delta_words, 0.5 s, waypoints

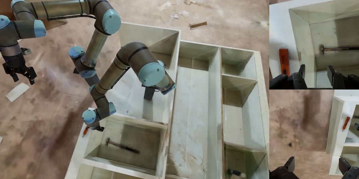R -585 704 328, -11 87 -48, 98 2 -20, 87. L -286 1122 141, -9 99 -10, 93 5 -37, 48. Camera 1586, 0 93 38, 100 0 0

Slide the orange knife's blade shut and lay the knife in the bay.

R open 1 L left 71 down 12 away 54 tipnear 4 ccw 2 tipright 1 open 1
